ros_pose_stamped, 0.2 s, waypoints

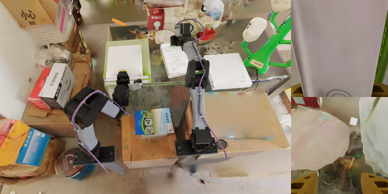R 705 -270 64, 78 6 -62, 9 -100 2, 43. L 392 83 144, 100 -5 -3, -3 2 -100, 31. Camera -168 -7 896, 47 -2 -88, -8 -100 -2
right_pose: {position: {x: 0.7051, y: -0.2702, z: 0.0642}, orientation: {x: -0.898, y: -0.044, z: -0.438, w: 0.012}}
right_gripper: {position: 0.0431}
left_pose: {position: {x: 0.3922, y: 0.0831, z: 0.1435}, orientation: {x: -0.491, y: 0.522, z: -0.500, w: 0.485}}
left_gripper: {position: 0.0311}

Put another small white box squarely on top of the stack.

right_pose: {position: {x: 0.7070, y: -0.2552, z: 0.0475}, orientation: {x: -0.903, y: -0.045, z: -0.426, w: 0.022}}
right_gripper: {position: 0.0438}
left_gripper: {position: 0.0000}
